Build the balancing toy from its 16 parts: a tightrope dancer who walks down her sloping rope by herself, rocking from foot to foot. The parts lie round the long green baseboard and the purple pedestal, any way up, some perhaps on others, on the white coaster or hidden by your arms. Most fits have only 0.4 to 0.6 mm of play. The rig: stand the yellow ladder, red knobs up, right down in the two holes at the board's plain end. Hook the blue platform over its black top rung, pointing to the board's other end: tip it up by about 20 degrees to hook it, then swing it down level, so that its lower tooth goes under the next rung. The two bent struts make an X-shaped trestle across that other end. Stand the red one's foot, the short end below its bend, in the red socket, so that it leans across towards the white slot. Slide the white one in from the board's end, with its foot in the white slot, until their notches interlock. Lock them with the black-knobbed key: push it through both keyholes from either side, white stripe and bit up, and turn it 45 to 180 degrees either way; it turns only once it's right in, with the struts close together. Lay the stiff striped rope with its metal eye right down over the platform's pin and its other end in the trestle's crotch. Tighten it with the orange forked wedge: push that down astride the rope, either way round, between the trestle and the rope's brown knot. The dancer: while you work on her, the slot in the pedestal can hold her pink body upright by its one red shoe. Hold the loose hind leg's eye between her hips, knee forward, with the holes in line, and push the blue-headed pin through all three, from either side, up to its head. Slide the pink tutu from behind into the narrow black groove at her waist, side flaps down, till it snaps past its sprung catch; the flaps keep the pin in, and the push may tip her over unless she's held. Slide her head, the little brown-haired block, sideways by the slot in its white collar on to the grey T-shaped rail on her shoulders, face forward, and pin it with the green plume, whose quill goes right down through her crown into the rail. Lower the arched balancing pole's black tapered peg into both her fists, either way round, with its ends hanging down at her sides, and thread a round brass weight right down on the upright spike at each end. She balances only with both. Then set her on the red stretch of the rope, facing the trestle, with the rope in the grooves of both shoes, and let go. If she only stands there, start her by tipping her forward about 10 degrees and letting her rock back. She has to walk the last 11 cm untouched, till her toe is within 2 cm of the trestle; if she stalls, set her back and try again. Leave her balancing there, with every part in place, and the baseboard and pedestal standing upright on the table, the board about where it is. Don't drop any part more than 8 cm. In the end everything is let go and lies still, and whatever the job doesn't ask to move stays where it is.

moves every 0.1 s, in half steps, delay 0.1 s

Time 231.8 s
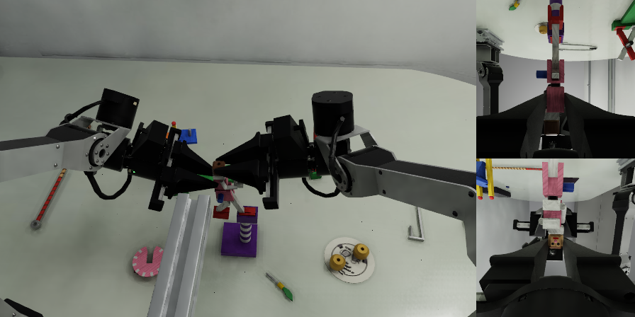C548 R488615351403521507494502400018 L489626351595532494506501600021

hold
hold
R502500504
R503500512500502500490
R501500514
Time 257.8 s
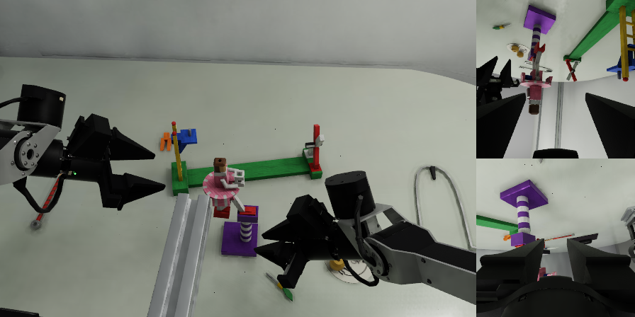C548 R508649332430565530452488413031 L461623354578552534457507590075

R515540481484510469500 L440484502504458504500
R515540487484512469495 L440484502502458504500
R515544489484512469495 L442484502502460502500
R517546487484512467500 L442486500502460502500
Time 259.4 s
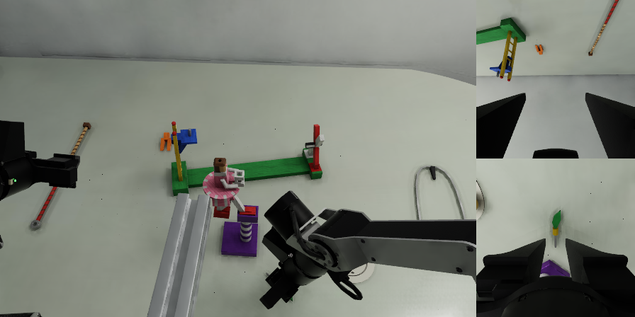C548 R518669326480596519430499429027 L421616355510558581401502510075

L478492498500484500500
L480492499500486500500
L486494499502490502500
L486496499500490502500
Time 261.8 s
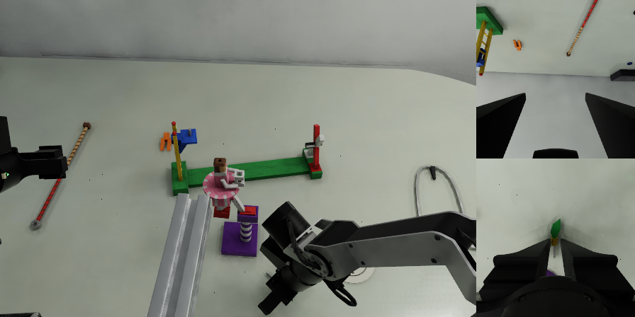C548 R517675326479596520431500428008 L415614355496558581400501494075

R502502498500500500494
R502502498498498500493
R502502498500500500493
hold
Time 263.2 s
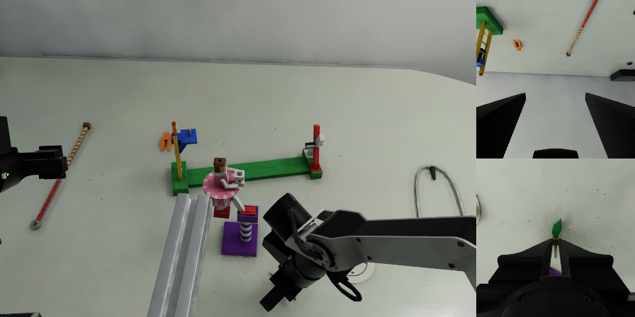C548 R518667325480597514427495432008 L415614355496558581400501494075

R478412528487524517493
R476412530485530517493
R478414530483532517493
R478414530483530517493
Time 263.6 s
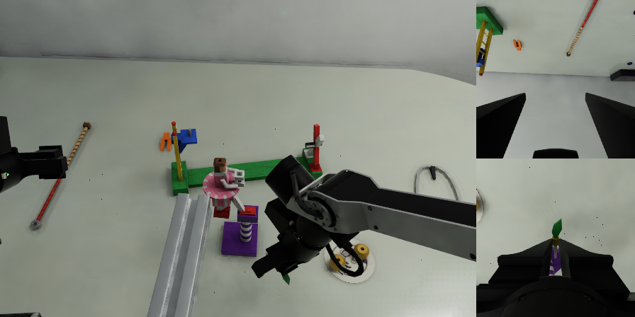C548 R514653328472596506417479449008 L415614355496558581400501494075

R480414530483530517493
R480414530483530517493
R482416529483530517493
R482416529481530517493
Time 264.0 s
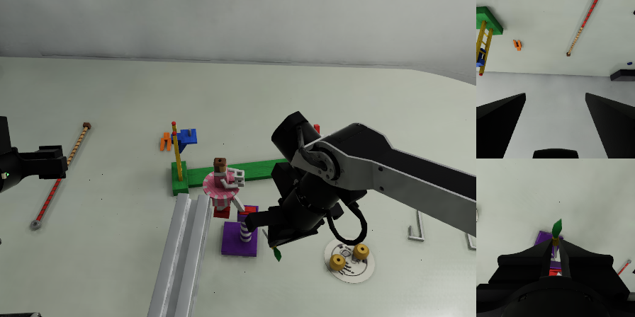C548 R511638331463593498411464472008 L415614355496558581400501494075

R482418527481530517493
R482418527483530515493
R484418527483530515493
R482418527481530517493
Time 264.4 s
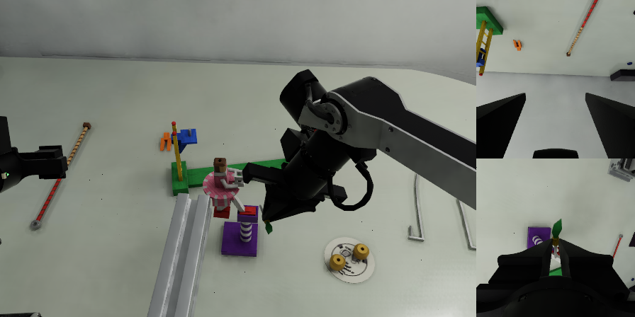C548 R508624334453588493412453498008 L415614355496558581400501494075

R484418527481530517493
R484420525481530515493
R484428525481528515493
R484438523479526516493
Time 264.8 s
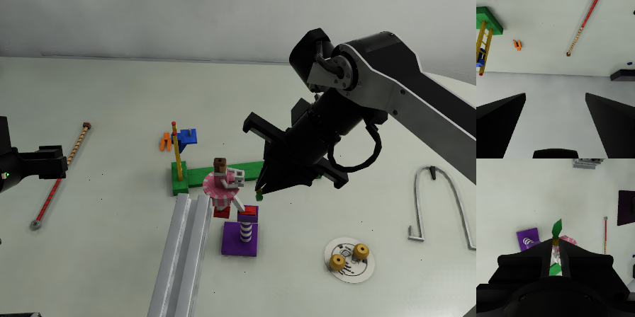C548 R504610337442581490420446525008 L415614355496558581400501494075

R486456523475526514493
R486468523475524512493
R486480523473522510493
R484486521471520510493
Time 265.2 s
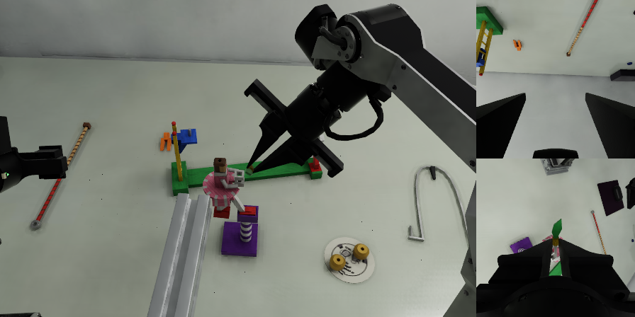C548 R501604340434574486431447549008 L415614355496558581400501494075

R484490521469520510493
R484492521469520510493
R486492523469520510493
R486492523471520512493
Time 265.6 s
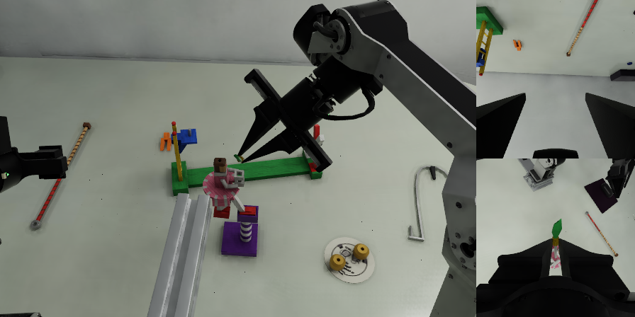C548 R498602343427565479442457570008 L415614355496558581400501494075

R486492523471522512493
R485492521471522510493
R485492521471520510493
R484494521471520510493
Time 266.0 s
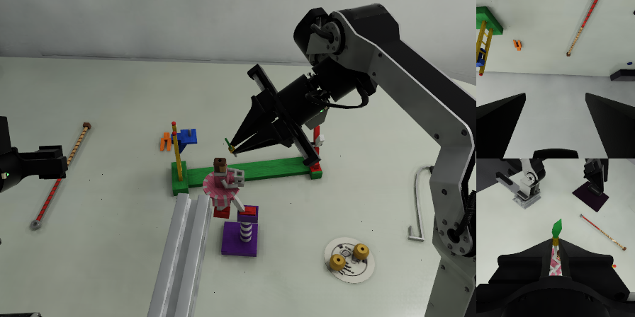C548 R494601346419554477457472586008 L415614355496558581400501494075

R484496521471520512493
R485494519471520512493
R487496517471518510493
R489496515475516510493
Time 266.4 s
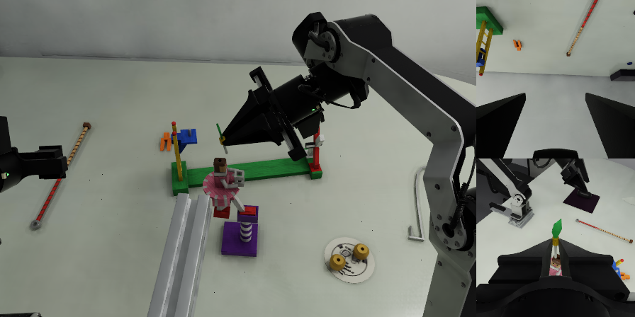C548 R491600350412543478472491596008 L415614355496558581400501494075

R495498508486510507493
R496502506494506504493
R496502504492506505493
R496500502494504504493
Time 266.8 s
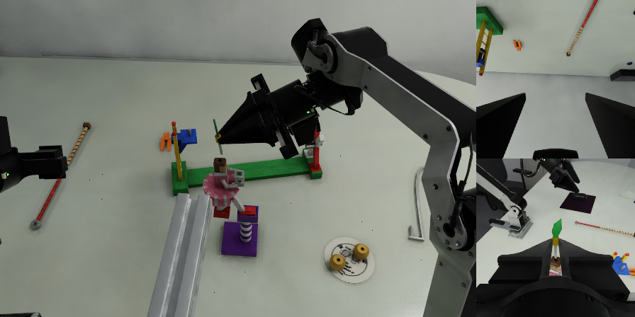C548 R490602352410539480478501598008 L415614355496558581400501494075

R498504500
R500504500500502504493
R500504500
hold
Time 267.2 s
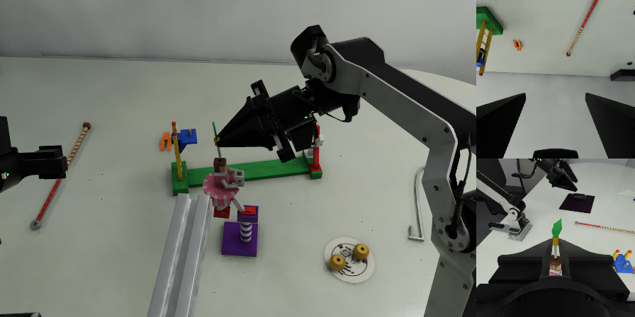C548 R489605352409537480480503598008 L415614355496558581400501494075

R502492500
R502490500
R500490500
R500494502
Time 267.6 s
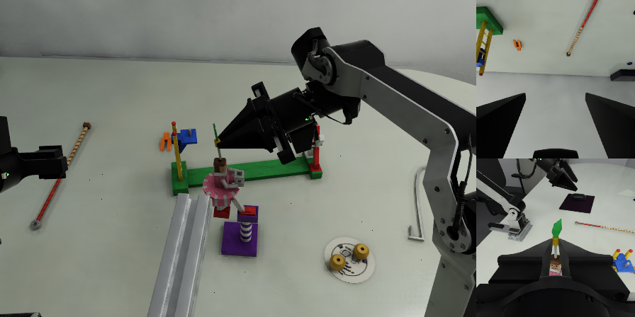C548 R489604352409537480480503598008 L415614355496558581400501494075

R500496502
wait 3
R500498500500500504493
R500500500501502508493
R500502500501502508493
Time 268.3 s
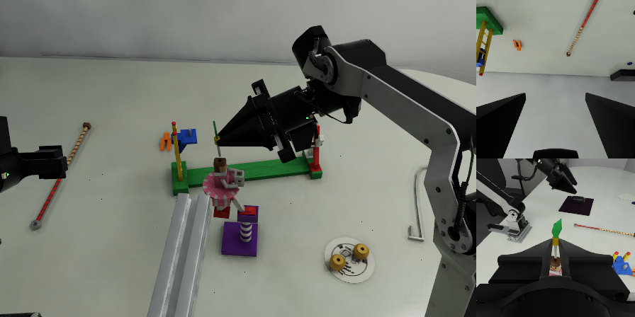C548 R489603352408534481480501598008 L415614355496558581400501494075

R502504498498500506493
R502504498498500504493
hold
hold
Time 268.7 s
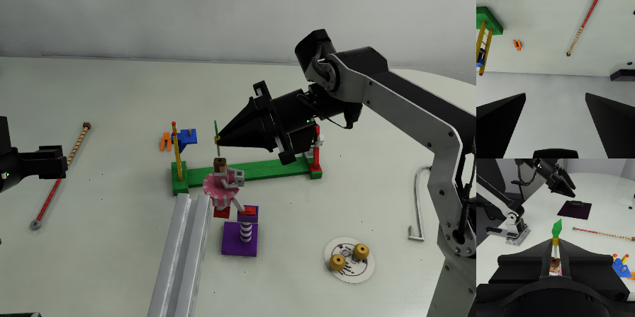C548 R489604352407531481480500598008 L415614355496558581400501494075

hold
hold
hold
hold
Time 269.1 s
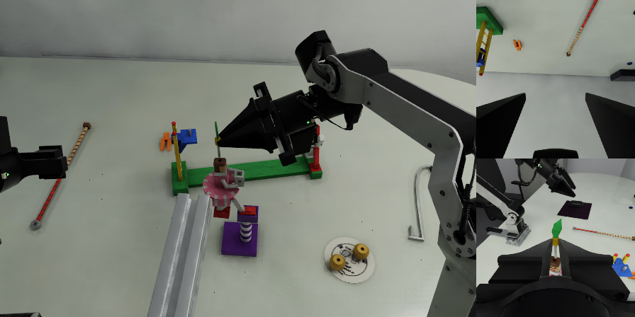C548 R490604352407531481480500598008 L415614355496558581400501494075

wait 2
R500504502
R500510502496502498493
R500510502
R500508500
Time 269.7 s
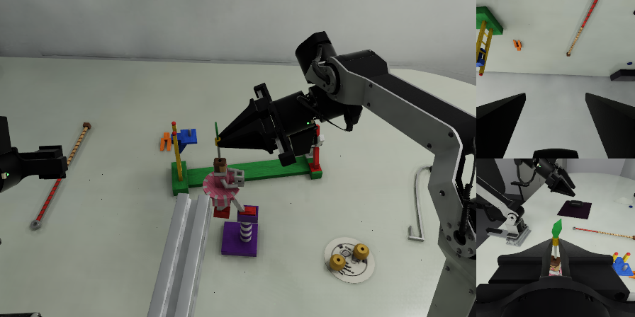C548 R490605352407531481481502598008 L415614355496558581400501494075

R500506500
R502506500
R500504498500498500493
R498504494
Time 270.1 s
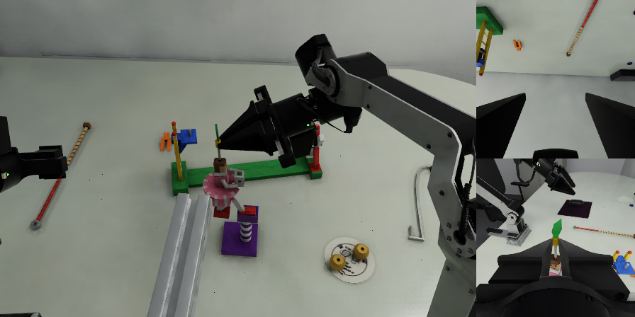C548 R490605352407531481481502598008 L415614355496558581400501494075

R496504496
R494504496
R498502502
R500504506
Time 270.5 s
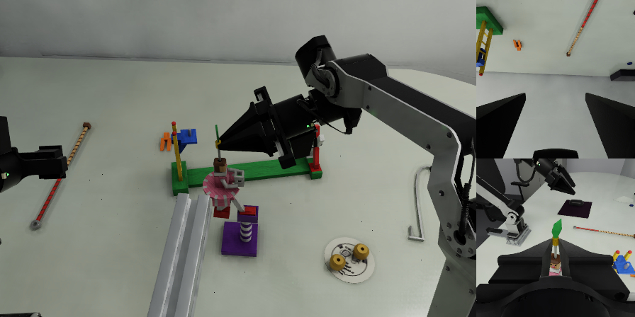C548 R490606352407531481481502598008 L415614355496558581400501494075

R502504504
R502504502
R500502500
R498504496
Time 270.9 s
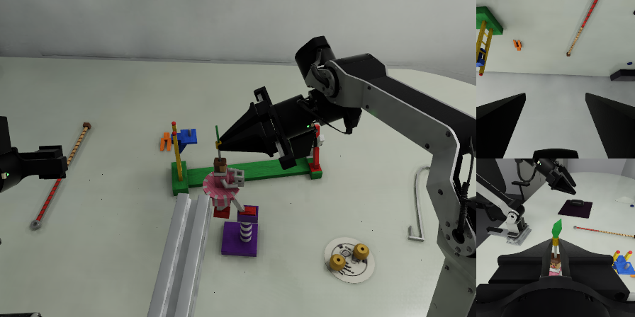C548 R490606352407531481481502598008 L415614355496558581400501494075

R498504494
R496506494
R496502498
R496502502
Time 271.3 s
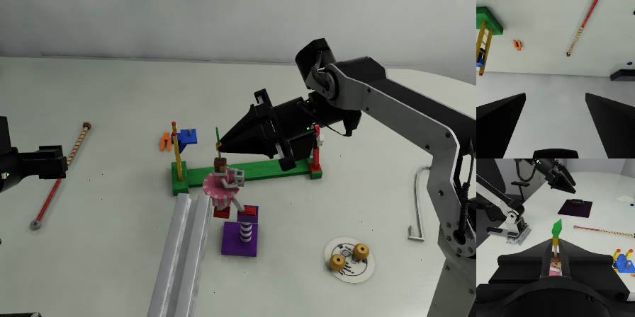C548 R490607352407531481481502598008 L415614355496558581400501494075

R498504504
R502504506
R500504502
R496504496
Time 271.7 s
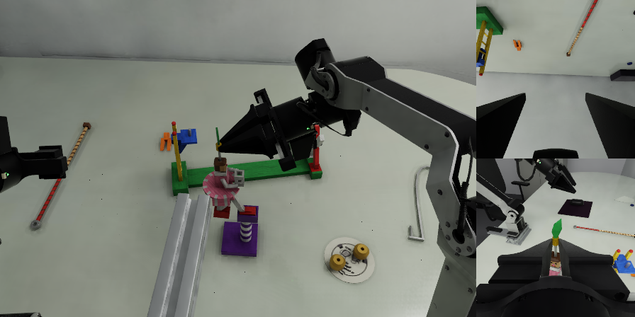C548 R490607352407531481481502598008 L415614355496558581400501494075

R496502496
R498502496
hold
hold
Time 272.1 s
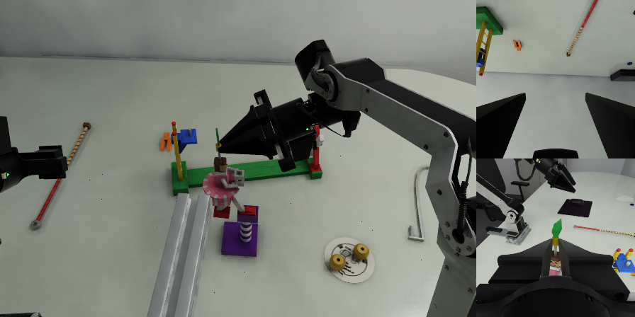C548 R490607352407531481481502598008 L415614355496558581400501494075

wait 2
R500506502
R504510504
R504512504
R502512502
R500514498496498500493
R498512498
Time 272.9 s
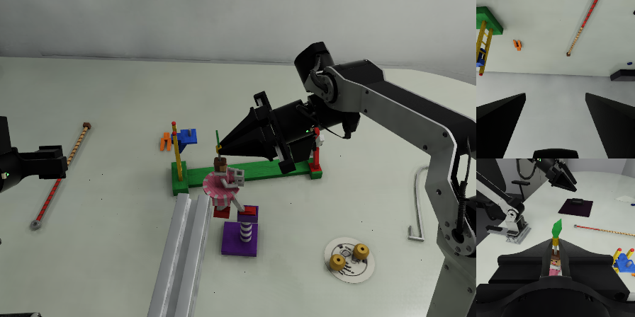C548 R490609352407531481480501598008 L415614355496558581400501494075

R498514498
R498512500
R500510504
R504510506
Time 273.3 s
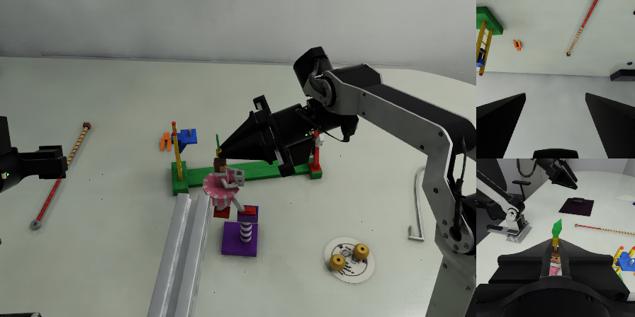C548 R490610352407531480480502598008 L415614355496558581400501494075

R504512504
R502512502
R500512498
R498512496
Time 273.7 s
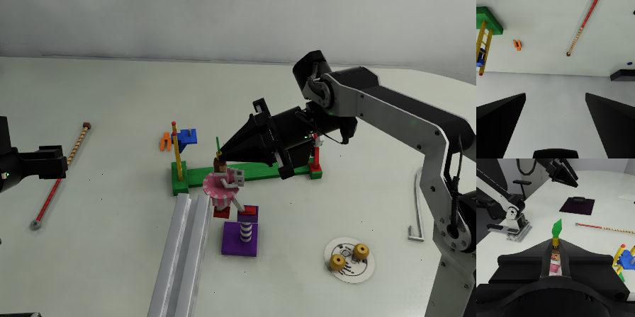C548 R490612352407530480479502598008 L415614355496558581400501494075

R500510498
R502512500
R502508502
R502508502
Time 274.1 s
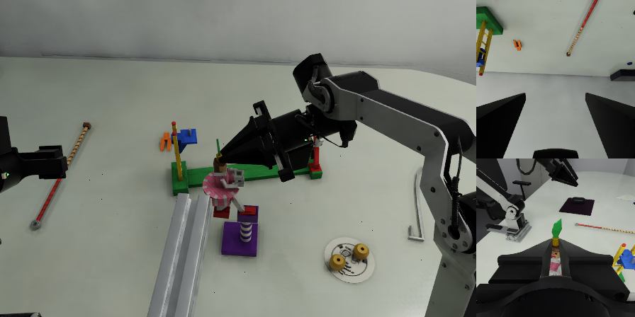C548 R490613352407530480480502598008 L415614355496558581400501494075

R500508500
R500508500
R500508500
R502506502
R502506502
R500506500
R500506500
R500506500
R500506502
R500506502
R500502500500500500514
R500496500502500500512
R500498500502500500508
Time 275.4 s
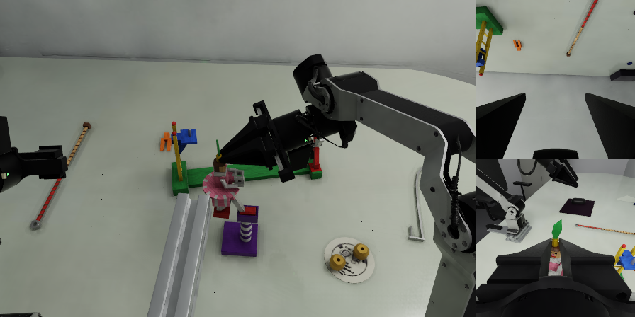C548 R490613352407529480479502598018 L415614355496558581400501494075

hold
hold
hold
R506488502
R514478505
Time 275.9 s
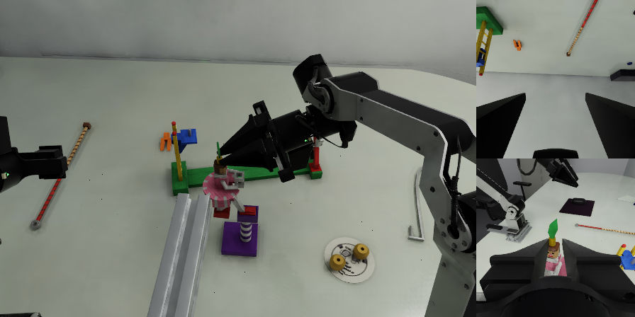C548 R490613351407529479479502598018 L415614355496558581400501494075

R523470510
R529462516504502500500
R542464521512504497500
R550470524518504495500
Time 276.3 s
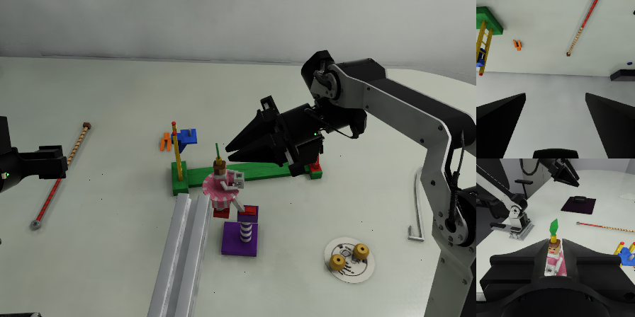C548 R495610353408533479478501598018 L415614355496558581400501494075

R562484530523502490500
R571496533529502486500
R550496526517504491500
R548498525520504493500
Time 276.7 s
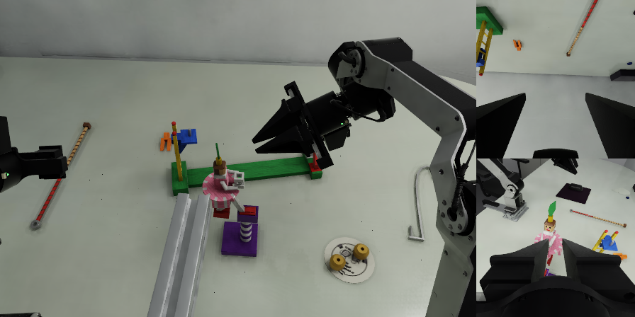C548 R507610357411543485479489597018 L415614355496558581400501494075

R560506524527500488500
R552502522521502488500
R554504526519502489500
R560512528523498486500
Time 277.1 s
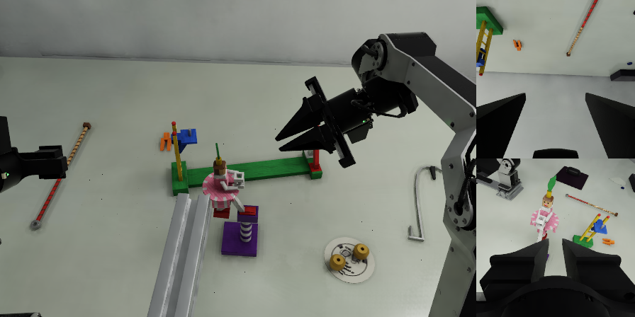C548 R516614360416553490474476594018 L415614355496558581400501494075

R556512526519498487500
R558516526515496487500
R560520526515492485500
R564526529515492483500
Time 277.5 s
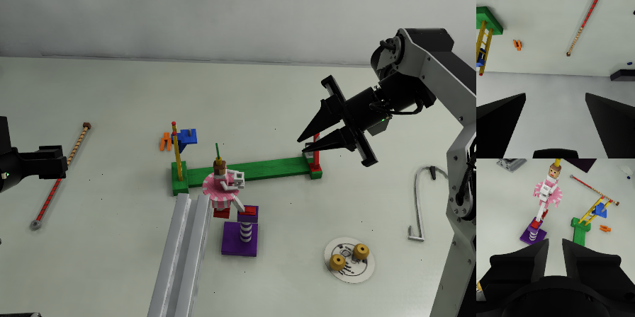C548 R528620364423564492466470589018 L415614355496558581400501494075

R564528529513492485500
R564530527511490485500
R564532527509488483500
R542520523505494490500
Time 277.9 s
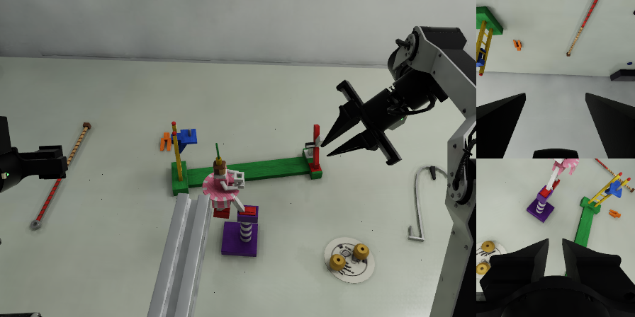C548 R540627368433574490453469583018 L415614355496558581400501494075

R542520523507494489500
R552526522511488485500
R562532528511488485500
R542520521507494491500
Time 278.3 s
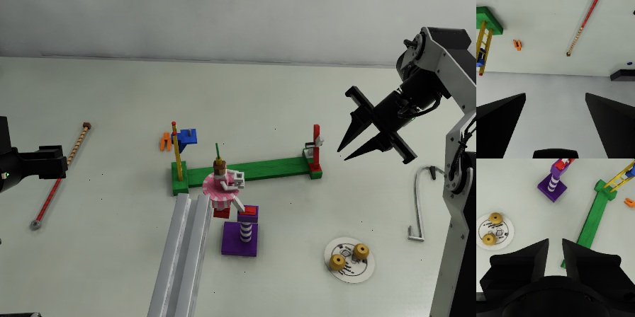C548 R549634372442581488443470577018 L415614355496558581400501494075

R542520521507494489500
R552526524511488485500
R560530530513488483500
R544522523509494489500
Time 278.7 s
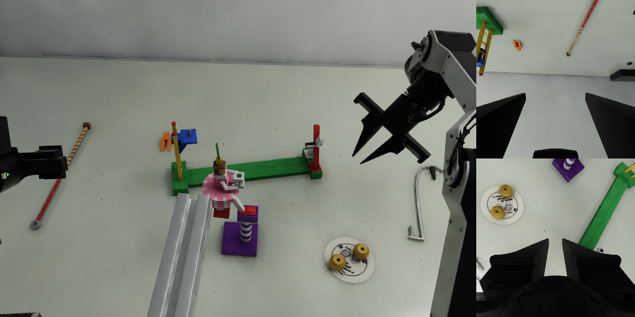C548 R559640375452587487434474570018 L415614355496558581400501494075

R544522525509494489500
R554526526513488485500
R562532532513488483500
R544520523509494489500
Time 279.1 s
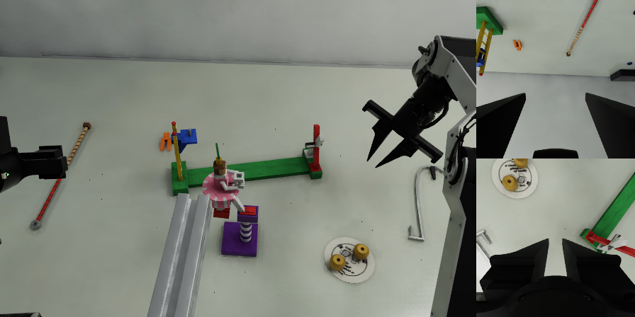C548 R569647378462592487426478563018 L415614355496558581400501494075

R542520525509494489500
R552526526513488485500
R562532532515486483500
R544522521509494489500
